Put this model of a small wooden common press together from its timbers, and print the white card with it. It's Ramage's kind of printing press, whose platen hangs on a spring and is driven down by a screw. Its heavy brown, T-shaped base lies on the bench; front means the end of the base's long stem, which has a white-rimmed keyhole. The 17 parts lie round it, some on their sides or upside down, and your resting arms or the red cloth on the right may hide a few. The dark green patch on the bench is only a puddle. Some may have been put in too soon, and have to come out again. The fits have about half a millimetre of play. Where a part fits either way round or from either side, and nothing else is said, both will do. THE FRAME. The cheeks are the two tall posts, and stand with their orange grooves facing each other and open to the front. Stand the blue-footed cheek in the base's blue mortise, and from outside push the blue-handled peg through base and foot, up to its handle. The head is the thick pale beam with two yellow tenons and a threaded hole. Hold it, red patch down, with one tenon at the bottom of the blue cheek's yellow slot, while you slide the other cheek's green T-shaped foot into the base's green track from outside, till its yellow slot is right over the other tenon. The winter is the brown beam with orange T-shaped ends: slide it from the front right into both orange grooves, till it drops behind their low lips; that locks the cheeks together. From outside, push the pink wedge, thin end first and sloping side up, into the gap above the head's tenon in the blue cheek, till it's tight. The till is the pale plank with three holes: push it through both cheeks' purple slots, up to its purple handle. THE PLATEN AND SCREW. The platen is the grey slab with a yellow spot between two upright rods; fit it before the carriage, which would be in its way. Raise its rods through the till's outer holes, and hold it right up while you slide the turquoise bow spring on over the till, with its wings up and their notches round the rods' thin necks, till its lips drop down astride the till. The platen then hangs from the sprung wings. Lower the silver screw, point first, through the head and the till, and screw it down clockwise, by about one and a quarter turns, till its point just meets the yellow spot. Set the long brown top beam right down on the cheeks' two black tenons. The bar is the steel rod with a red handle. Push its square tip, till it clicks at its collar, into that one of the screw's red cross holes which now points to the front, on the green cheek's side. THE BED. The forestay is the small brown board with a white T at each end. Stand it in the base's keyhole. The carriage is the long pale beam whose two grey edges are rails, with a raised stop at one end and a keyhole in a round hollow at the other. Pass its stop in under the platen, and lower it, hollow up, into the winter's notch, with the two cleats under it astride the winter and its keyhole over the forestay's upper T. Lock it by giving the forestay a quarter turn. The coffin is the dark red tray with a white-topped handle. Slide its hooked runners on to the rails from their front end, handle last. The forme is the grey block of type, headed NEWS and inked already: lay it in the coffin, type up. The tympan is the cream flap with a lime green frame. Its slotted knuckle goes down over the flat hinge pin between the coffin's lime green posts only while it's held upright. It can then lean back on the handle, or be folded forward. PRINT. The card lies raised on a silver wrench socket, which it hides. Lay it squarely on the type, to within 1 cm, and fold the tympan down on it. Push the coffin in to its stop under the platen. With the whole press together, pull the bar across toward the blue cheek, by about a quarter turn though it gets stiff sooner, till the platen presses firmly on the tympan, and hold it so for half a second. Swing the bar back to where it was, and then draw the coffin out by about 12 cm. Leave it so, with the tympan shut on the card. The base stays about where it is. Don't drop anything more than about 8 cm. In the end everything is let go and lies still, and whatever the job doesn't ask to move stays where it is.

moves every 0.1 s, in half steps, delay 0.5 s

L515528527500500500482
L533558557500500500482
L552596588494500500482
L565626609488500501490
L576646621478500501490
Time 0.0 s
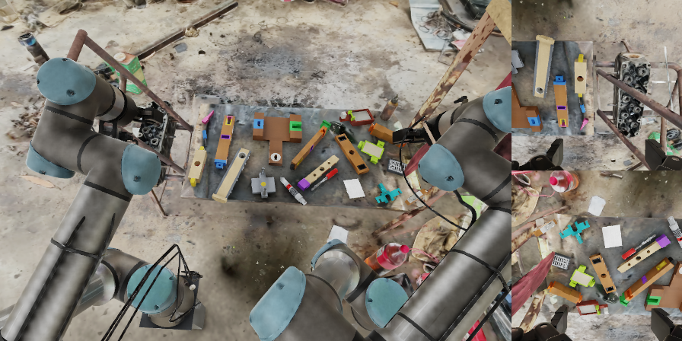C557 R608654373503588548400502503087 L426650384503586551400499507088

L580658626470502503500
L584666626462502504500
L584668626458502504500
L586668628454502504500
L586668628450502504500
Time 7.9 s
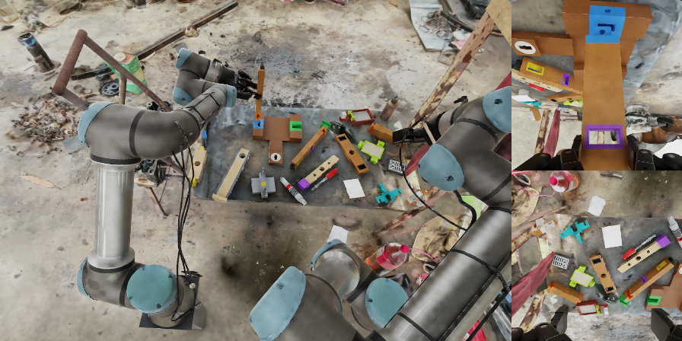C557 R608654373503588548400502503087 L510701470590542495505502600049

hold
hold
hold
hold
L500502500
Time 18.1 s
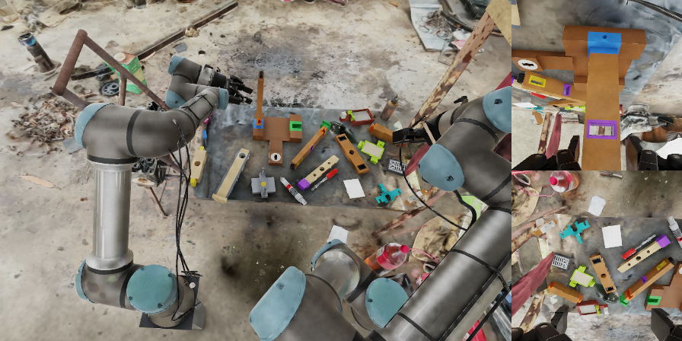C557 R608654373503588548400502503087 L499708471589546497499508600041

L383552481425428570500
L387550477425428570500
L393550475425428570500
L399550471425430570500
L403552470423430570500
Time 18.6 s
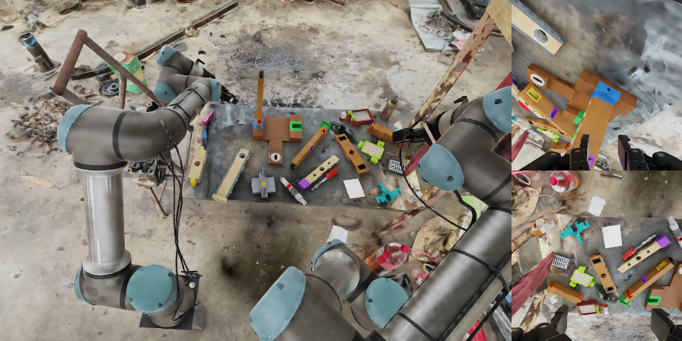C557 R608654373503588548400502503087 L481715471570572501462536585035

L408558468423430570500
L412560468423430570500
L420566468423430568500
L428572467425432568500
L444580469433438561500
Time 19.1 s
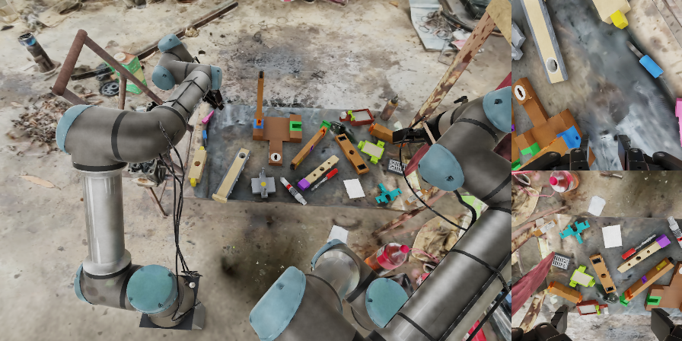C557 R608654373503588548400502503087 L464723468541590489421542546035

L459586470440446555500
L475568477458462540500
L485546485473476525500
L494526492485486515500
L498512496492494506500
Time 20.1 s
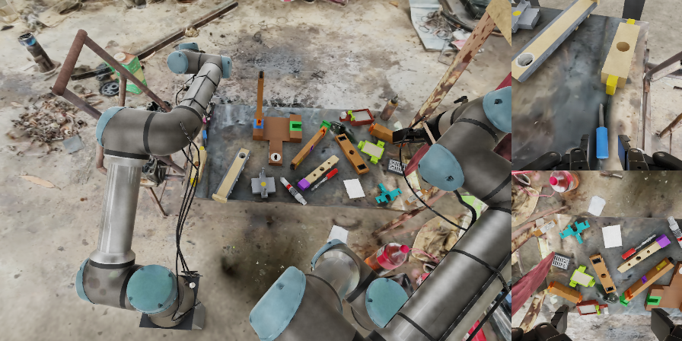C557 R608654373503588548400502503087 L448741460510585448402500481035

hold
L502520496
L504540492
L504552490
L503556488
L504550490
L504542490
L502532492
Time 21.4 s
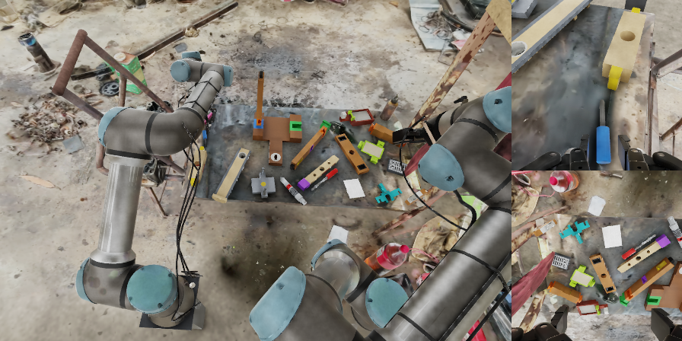C557 R608654373503588548400502503087 L449751458510584447402500481035

L500500500502500500465
hold
L500496502500500500473
L500498500500500500484
L500498500500500500484
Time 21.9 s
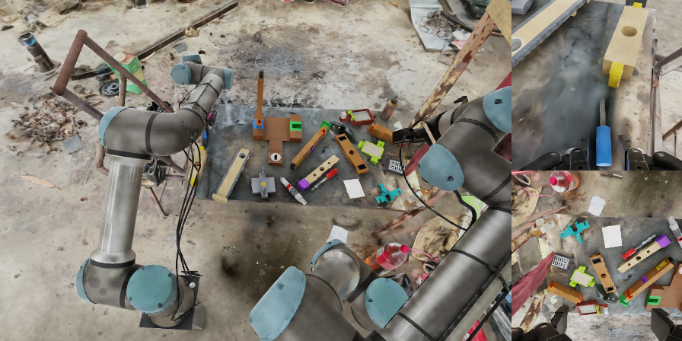C557 R608654373503588548400502503087 L449753458510584447402500481035

L500498500500500500484
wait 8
L502478502500496500490
L504452502500490500490
L514444509500472500490
L525440519500454500490
L547450530500430500490
L568458539500412500490
L588466546500398500490
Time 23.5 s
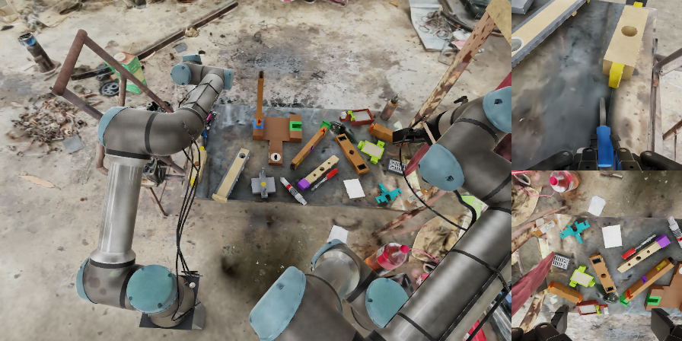C557 R608654373503588548400502503087 L449751458510585448402500481016

L602472547500390498490
L612478547498384498490
L618482545498382498490
L622498540498384498490
L626512538500386498490
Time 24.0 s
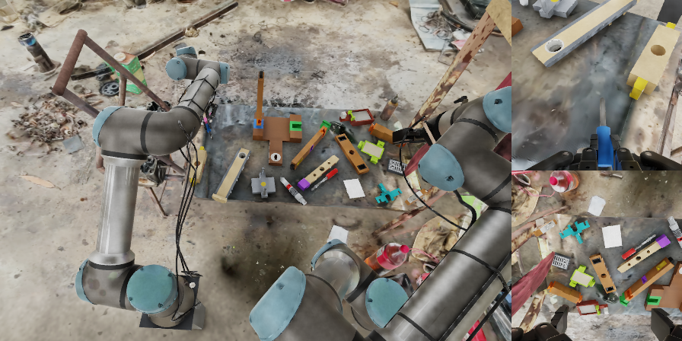C557 R608654373503588548400502503087 L456744462526585454413500451016

L615536529500400498490
L607554521500414498490
L577548512500440498490
L550536506500462498490
L528520503500478498490
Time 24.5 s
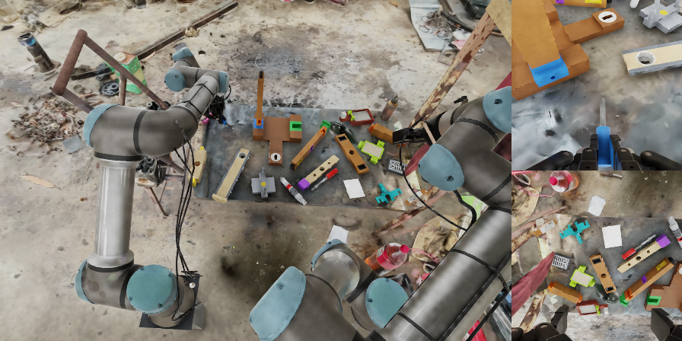C557 R608654373503588548400502503087 L473742469547585477457500410016

L514510499500490498490
L506506500
L504502500
hold
hold
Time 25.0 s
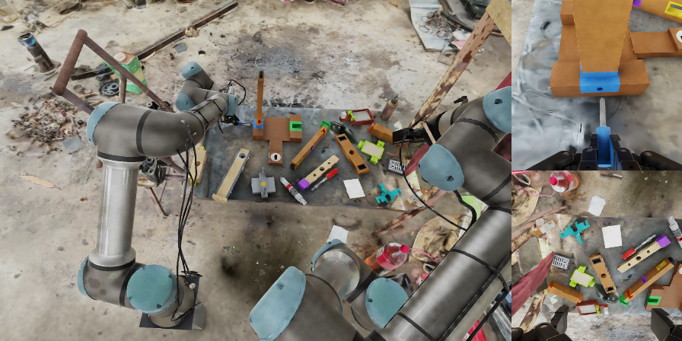C557 R608654373503588548400502503087 L486748472552585495491500400016

hold
hold
hold
L500504498500500496490
L500504498500500490490
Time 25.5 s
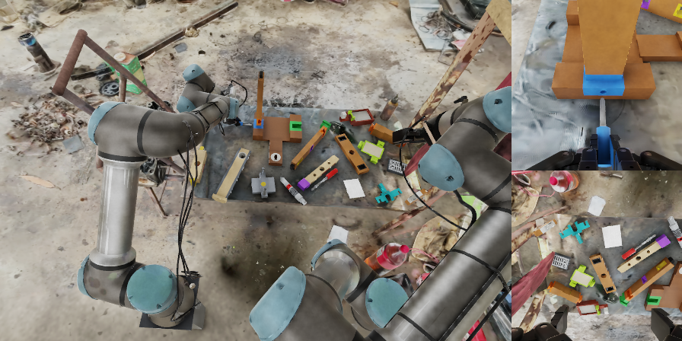C557 R608654373503588548400502503087 L487748472553585497494500400016

L500504498500500490490
L498508498499500488490
L500508498499500486490
L500506500499500488490
L500506500499500488490
L502504500500500490490
L502504500500500494490
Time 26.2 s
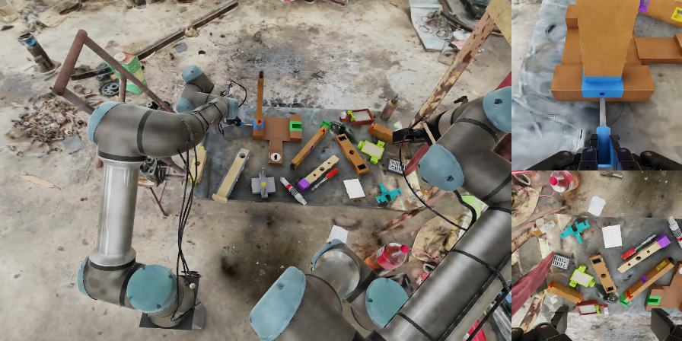C557 R608654373503588548400502503087 L487749472556583496493500400016

L504504500
L504504500
L506504500
L506502500
L508502500
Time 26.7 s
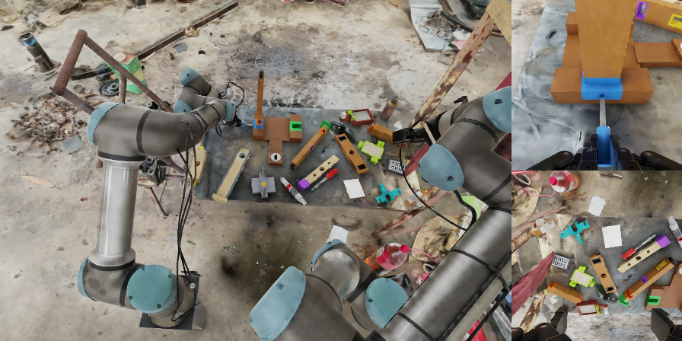C557 R608654373503588548400502503087 L488749472561579496493500400016

L508502500
L508502500
L508502500
L508502500
L508502500
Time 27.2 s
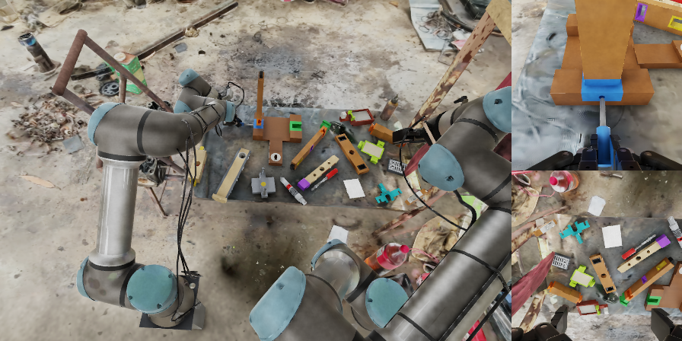C557 R608654373503588548400502503087 L488749472561579496493500400016

L508502500
L508502500
L508502498
L508502498
L508502498
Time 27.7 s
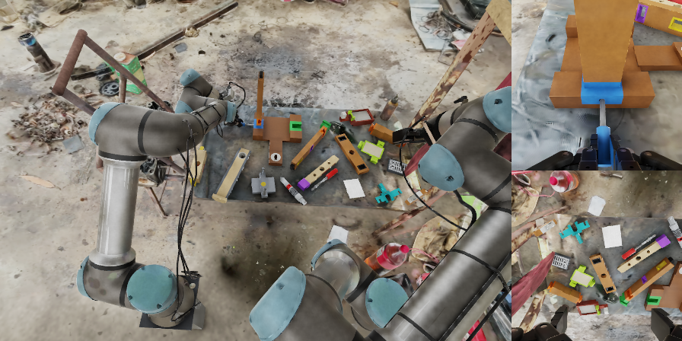C557 R608654373503588548400502503087 L490749471562579496493500400016

L508502498
L510502500
L500500500
L500500500
hold
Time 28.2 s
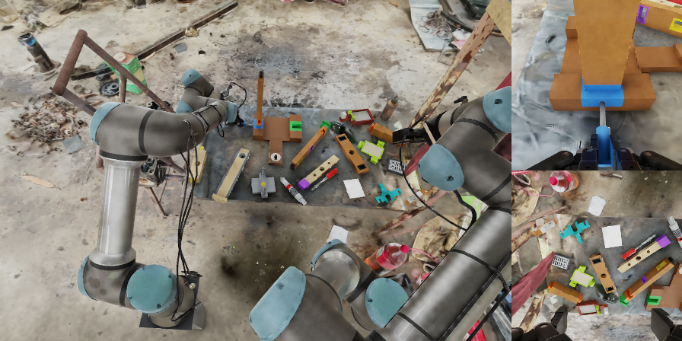C557 R608654373503588548400502503087 L491749471562579496493500400016

hold
hold
L498502502
hold
L500502502
L502502502
L504500502
L506500502
L508500500
L500500500
L500500500
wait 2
L500500500
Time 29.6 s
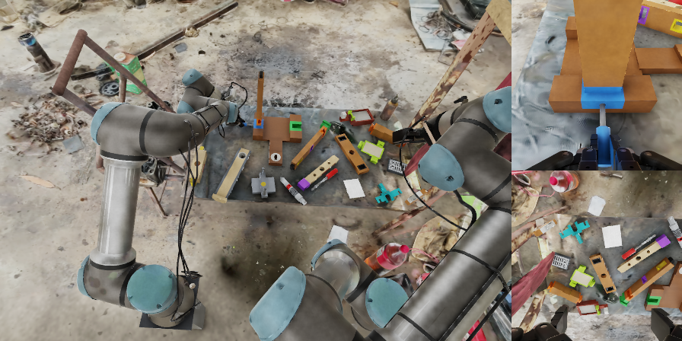C557 R608654373503588548400502503087 L492749471562579496493500400016

L502500500
L504500500
L506500500
L506500500
L508500500
L508500500
L510500500
L510500500
L508500500
L508500500
L510500500
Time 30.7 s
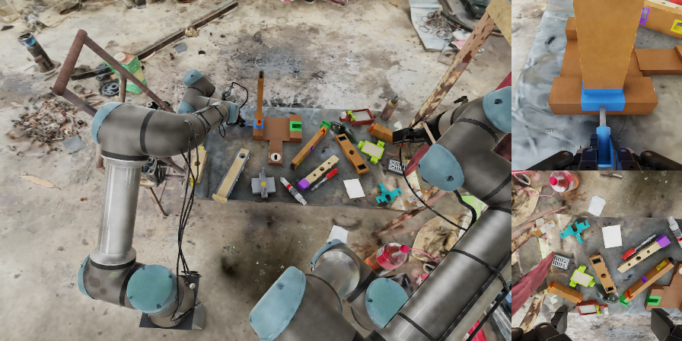C557 R608654373503588548400502503087 L492749471561579496493500400016

L508500500
L508500500
L506500500
L504500500
L504500500
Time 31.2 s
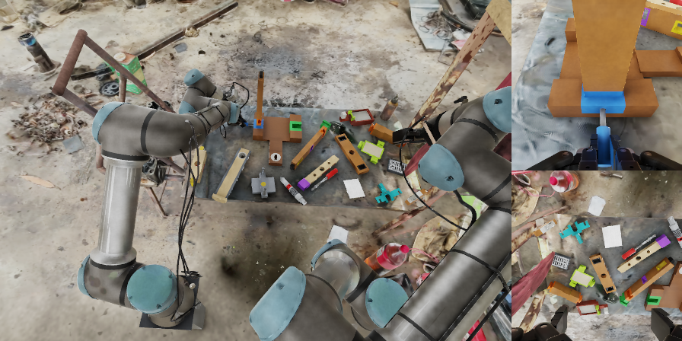C557 R608654373503588548400502503087 L493749471561579496493500400016

L506500500
L506500500
L508500500
L508500500
L508500500
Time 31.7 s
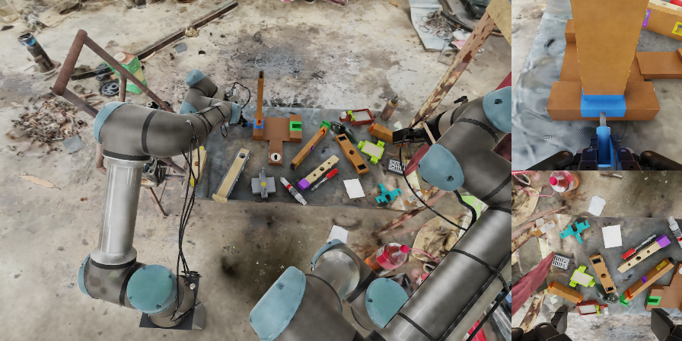C557 R608654373503588548400502503087 L494749471561579496493500400016

L508500500
L508500500
L506500500
L506500500
L506500500
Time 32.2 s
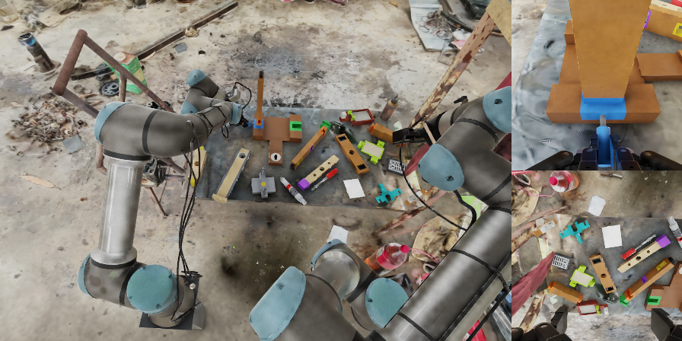C557 R608654373503588548400502503087 L496749471561579496493500400016

L508500500
L508500500
L508500500
L508500500
L506500500
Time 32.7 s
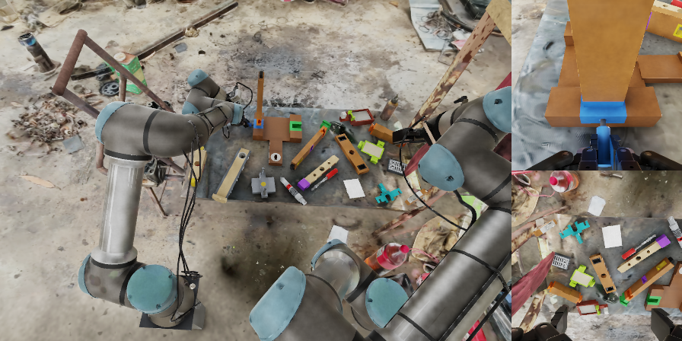C557 R608654373503588548400502503087 L497749471561579496493500400016

L506500500
L508500500
L508500500
L508500500
L506500500
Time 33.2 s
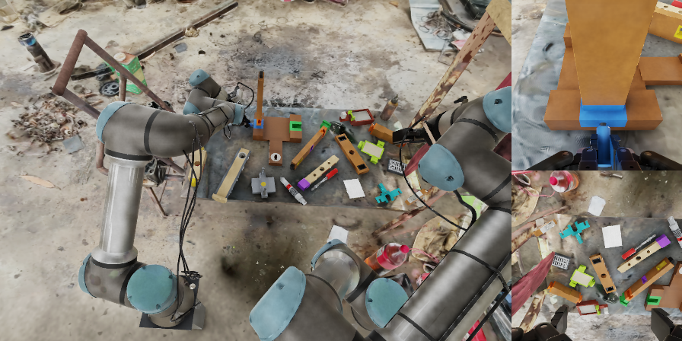C557 R608654373503588548400502503087 L498749471561579496493500400016

hold
hold
hold
L500500500
hold
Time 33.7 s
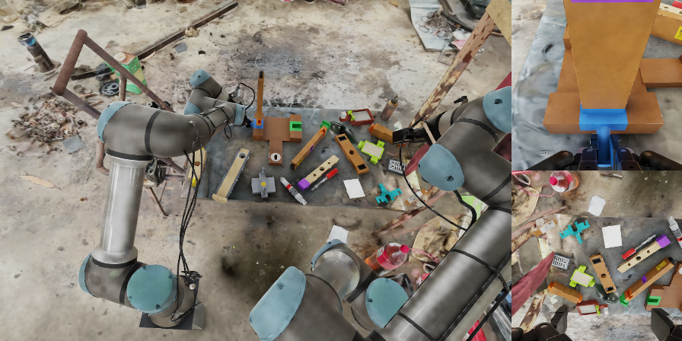C557 R608654373503588548400502503087 L499749471561579496493500400016

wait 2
R494506506498488492460 L500500500500500500514
R489514513493478484460 L500500500500500500514
R473536533489456468460 L500500500500500500514
R460558552482438457490 L500500500500500500514
R445584577480422447465 L480476501500500500540
R434602595477412439482 L460450502500500500535
R427618611475408435500 L436436495508518508535
R424628624475404433500 L415424490517534513535
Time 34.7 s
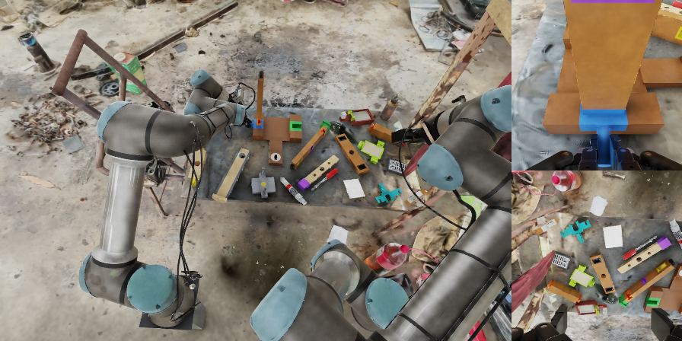C557 R607655374504588547400506497081 L499749471561579496493500400016

R420634632475404431500 L392432465527558523527
R420638638475402431500 L373442444535576528513
R420642642475402431500 L364456414542588534500
R423644644473402431500 L359468392544596536500
R425646646473402431500 L362476370546602538500
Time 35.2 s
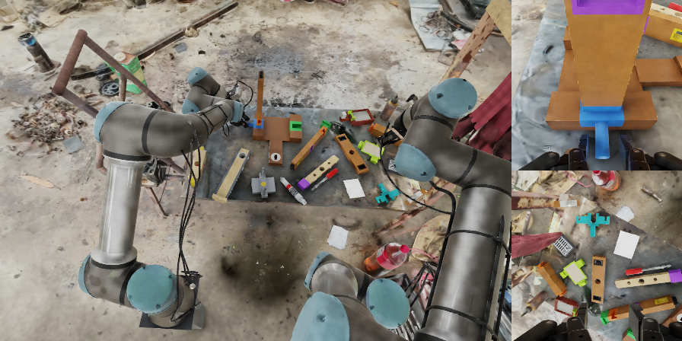C557 R599669387512591540417531454046 L494745471560580495489502401051

R427646648473402429500 L365482356546604540500
R431644649473402429500 L373484344546604540500
R435644649475400429500 L380484335546604540500
R439644647473402431500 L388484331546604540500
R443646645473402431500 L392486327546604540500
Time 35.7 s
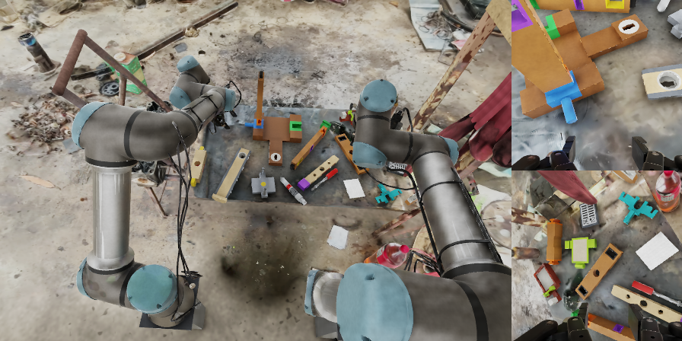C557 R588690408525589537465544417046 L476738460543590490448516416064

R450646638473402431500 L404492338546600538500
R456648634475402431500 L415498350544596538500
R469644614477412437500 L435512385538582532500
R480640595479420443500 L450524414531570527500
R489604565484442459500 L467522445521548519500
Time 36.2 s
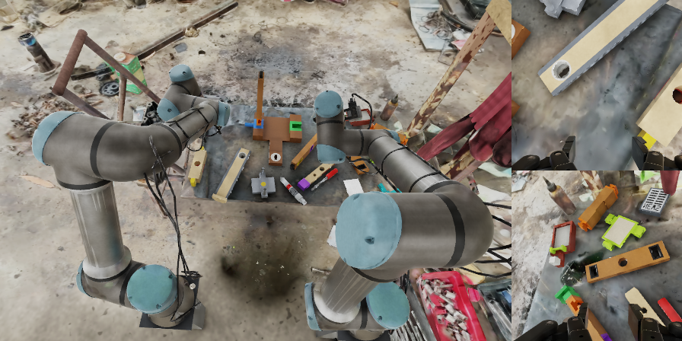C557 R578711431537583542527533410046 L458736436519598497409516461064

R496570540489462472500 L481516469515530511500
R497540522493480484500 L489510482508516506500
R498520510498490492500 L496504492504508504500
R500510506 L498502496
R500504502
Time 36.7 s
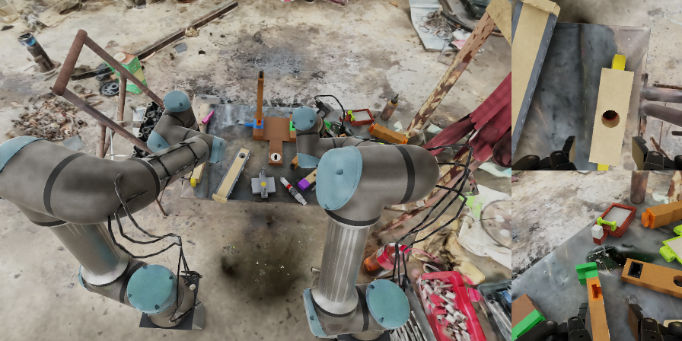C557 R573733449542576550572507431046 L447737417504599512400503506064

hold
hold
hold
hold
hold
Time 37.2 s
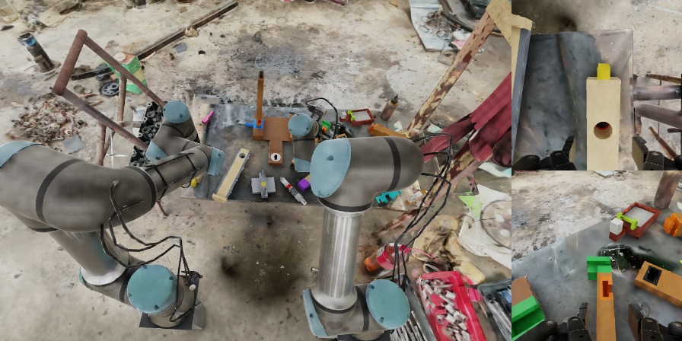C557 R573738451542574552578500437046 L446738415502599515401500513064

L500522502
L500546502
L500564504
L500576504
L500570504
L500562502
L498546502
L498534500
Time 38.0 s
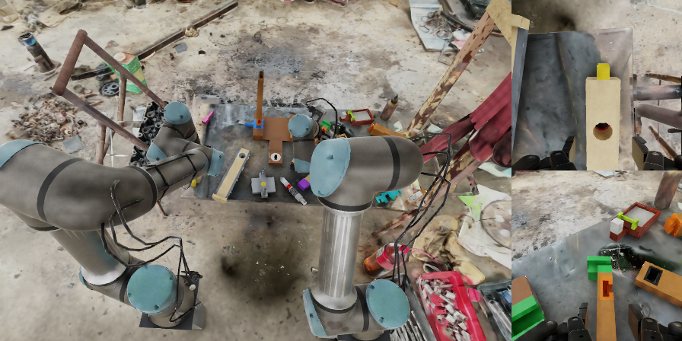C557 R573738451542574552578500437046 L446741415502599515401500513064

L498522500
L498514500
L498508500500498498460
L500506500500498498460
L500504498500498498460
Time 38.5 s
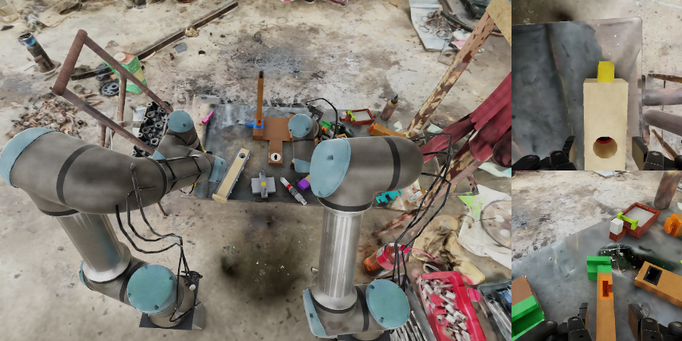C557 R573738451542574552578500437046 L446750416502599515401500513064

L500502498
L500500500500500500460
L500500500500500500460
L500500500500500500460
L500500500500500500460
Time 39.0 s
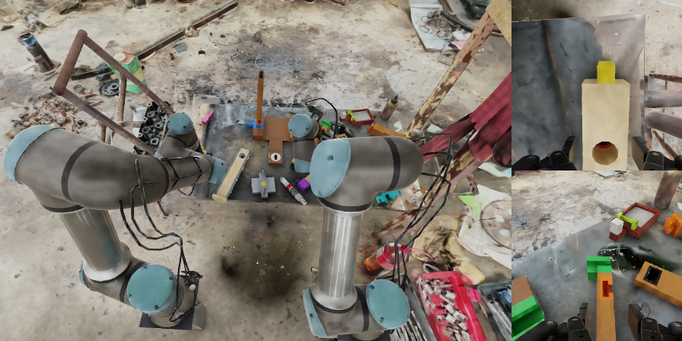C557 R573738451542574552578500437046 L446752416502599515401500513057

hold
hold
hold
hold
hold
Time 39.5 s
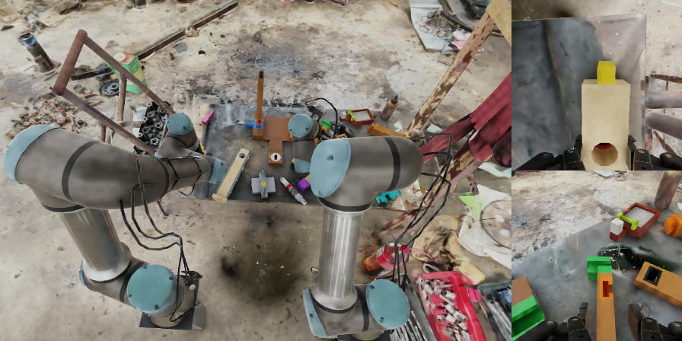C557 R573737451542574552578500437046 L446752416502599515401501512045

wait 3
L500472500
L500446500
L504444502500512502490
L510448508502522500490
L535456510500542500490
L561462513500556500490
L601444517500570500490
L633426522502578500490
L657404525502578500490
L671386528502576500490
L676372532502572500490
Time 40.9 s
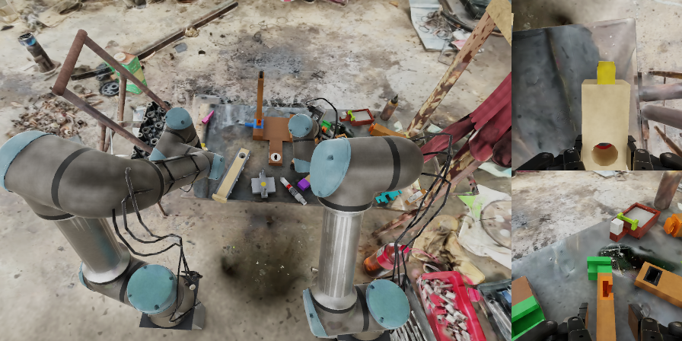C557 R573737451542574552578500437046 L448745416504599515403500523045

L678362534500568500490
L676356538500564500490
L674352542500562500490
L670352546500558500490
L668350550500558500490
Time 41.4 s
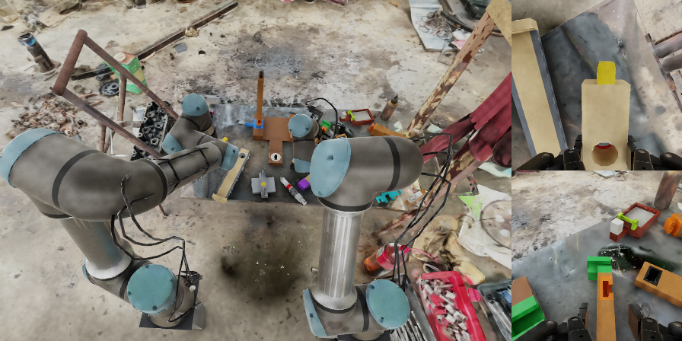C557 R573738451542574552578500437046 L469733420509599512419500559045

L667350556502556500490
L665350562502556500490
L662354573502554500490
L660356581500554500490
L655366595500556500490
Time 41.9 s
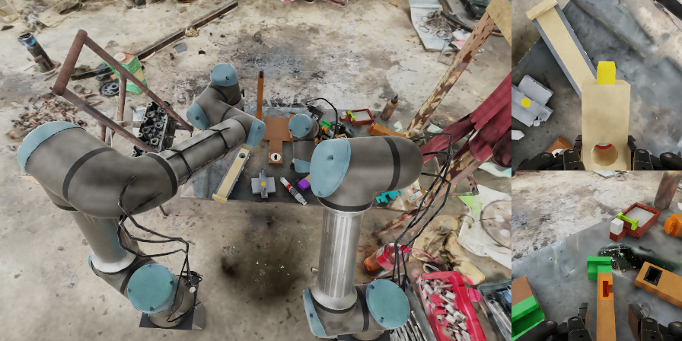C557 R573738451542574552578500437046 L495712427513599508442501581045

L651376607500558500490
L632406618500556500490
L614434625500556500490
L582480624500550500490
L554518622500544500490
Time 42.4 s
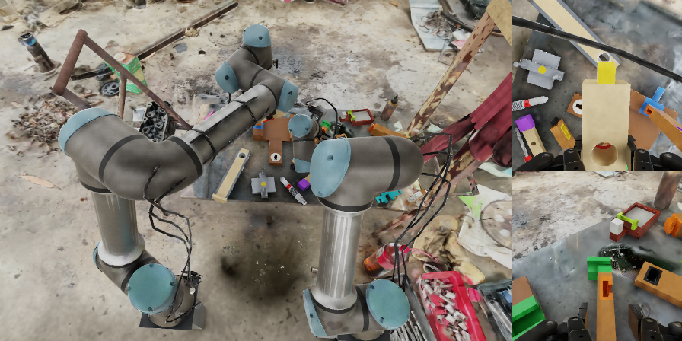C557 R573738451542574552578500437046 L519690438515599505467500594045

L523554607500534500490
L504578594500526500490
L495566566500516500490
L494546542500510500490
L495526522
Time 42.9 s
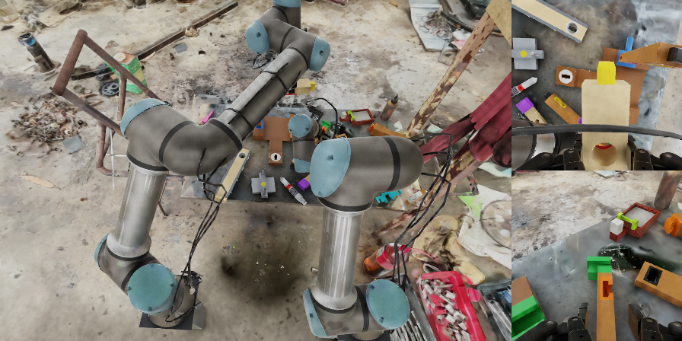C557 R573738451542574552578500437046 L537680457516599500495500600045

L498510510
L500502504
hold
hold
hold
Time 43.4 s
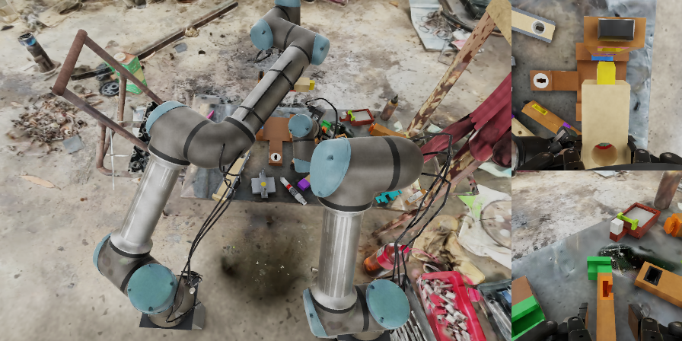C557 R573738451542574552578500437046 L538689468515599498505501600045

hold
hold
hold
hold
L498500500
